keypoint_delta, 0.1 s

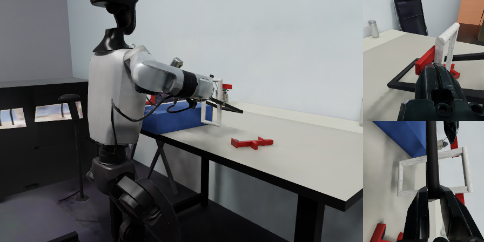R 69 149 993, 9 28 96, 29 -93 25, 12. L 57 131 1150, 92 7 -38, -38 -2 -93, 0. Camera 317, 0 23 97, 100 0 0

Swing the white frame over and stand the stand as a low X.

R500500500503489503496510497 L517503517502496504502495504
